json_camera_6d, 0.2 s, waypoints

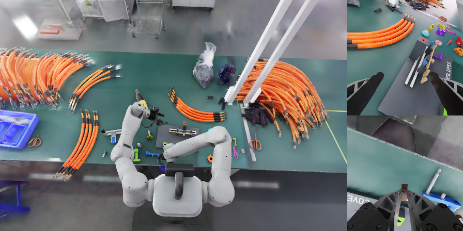R -51 308 1361, -13 29 95, -95 23 -21, 10. L -69 28 1405, 74 25 63, 33 68 -66, 82. Camera 1395, 1 -48 -88
{"right": {"position": [-0.051, 0.308, 1.361], "rotation": [0.282, 0.927, -0.249, -0.950, 0.234, -0.206], "gripper": 0.010}, "left": {"position": [-0.069, 0.028, 1.405], "rotation": [0.588, -0.694, -0.414, 0.335, 0.676, -0.656], "gripper": 0.082}}

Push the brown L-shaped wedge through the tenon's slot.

{"right": {"position": [-0.005, 0.228, 1.406], "rotation": [0.037, 0.965, -0.261, -0.999, 0.030, -0.030], "gripper": 0.000}, "left": {"position": [-0.068, 0.029, 1.405], "rotation": [0.585, -0.695, -0.418, 0.336, 0.676, -0.656], "gripper": 0.082}}
